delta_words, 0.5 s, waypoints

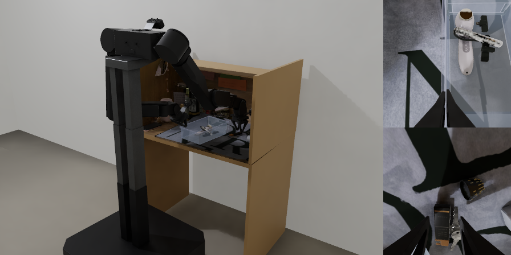R 287 762 2048, 7 100 4, 50 0 -87, 41. L -36 722 2014, 43 79 45, 72 1 -70, 1. Base. Camera 795, 0 34 94, 100 0 0

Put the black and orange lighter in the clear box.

R left 3 down 14 away 2 tipright 1 open 1 L tipaway 0 close 1 B500500500
